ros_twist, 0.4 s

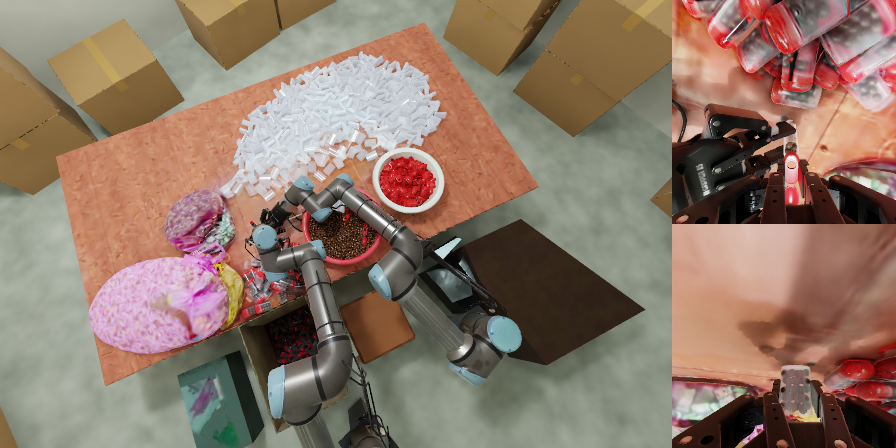R 899 101 34, 3 82 -57, -100 3 -1, 37. L 897 109 89, 44 2 -90, -5 100 0, 17. Camera 419 96 1349, 22 -19 -96, -66 -75 0

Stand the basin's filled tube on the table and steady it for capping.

right_twist: {linear: {x: 0.000, y: 0.000, z: 0.000}, angular: {x: 0.00, y: 0.00, z: 0.00}}
right_gripper: {position: 0.012}
left_twist: {linear: {x: -0.001, y: 0.001, z: -0.010}, angular: {x: 0.00, y: 0.00, z: 0.00}}
left_gripper: {position: 0.000}
